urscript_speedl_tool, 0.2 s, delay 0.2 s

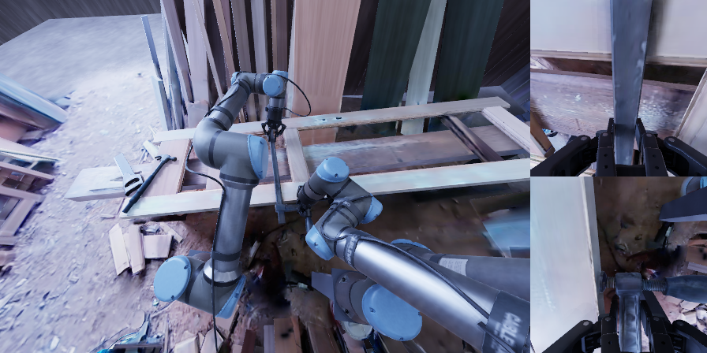R 104 686 209, -18 98 -7, 7 -5 -100, 32. L -6 684 606, -15 88 -46, 98 20 6, 29. Camera 758, -6 88 48, 100 7 0

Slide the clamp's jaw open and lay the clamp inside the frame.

speedl(in_tool([0.001, 0.055, 0.001, 0.00, 0.00, 0.00]), a=5) # right
rq_move(255) # right
speedl(in_tool([0.000, 0.000, 0.000, 0.00, 0.00, 0.00]), a=5) # left
rq_move(255) # left
